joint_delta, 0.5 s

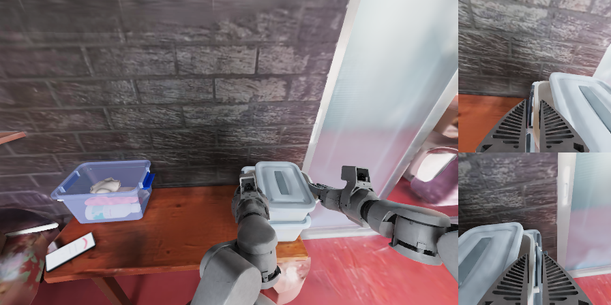R joints -95 -19 22 -147 53 -63 -20, 375 -288 251, 87 7 -49, 0 -99 -14, 25. L joints 85 -3 44 -130 -12 42 50, 370 -46 250, 91 -4 -40, 1 -99 14, 25. Base. Camera -114 24 703, 84 -1 -54, -1 -100 1

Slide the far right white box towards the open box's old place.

R511468607487634454476526 L491462367406377615435506 B500500500
